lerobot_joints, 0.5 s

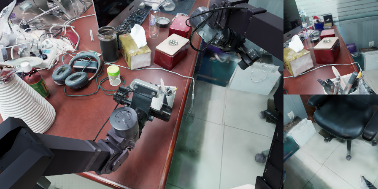R joints 7 111 106 -83 60 97, 389 -397 239, 14 -85 -51, -99 -8 -15, 87. L joints -54 111 50 63 -19 13, 347 -78 173, 83 -56 1, -55 -82 -18, 87. Camera -32 36 606, 64 -15 -76, -23 -97 0
{"right_j1.pos": 7.3, "right_j2.pos": 110.7, "right_j3.pos": 106.5, "right_j4.pos": -82.8, "right_j5.pos": 60.0, "right_j6.pos": 96.5, "right_grip.pos": 99, "left_j1.pos": -54.1, "left_j2.pos": 111.2, "left_j3.pos": 50.2, "left_j4.pos": 62.7, "left_j5.pos": -19.2, "left_j6.pos": 12.7, "left_grip.pos": 99}

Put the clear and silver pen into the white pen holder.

{"right_j1.pos": 7.3, "right_j2.pos": 110.7, "right_j3.pos": 106.5, "right_j4.pos": -82.8, "right_j5.pos": 60.0, "right_j6.pos": 96.5, "right_grip.pos": 100, "left_j1.pos": -53.4, "left_j2.pos": 109.9, "left_j3.pos": 49.5, "left_j4.pos": 62.4, "left_j5.pos": -18.7, "left_j6.pos": 12.7, "left_grip.pos": 100}
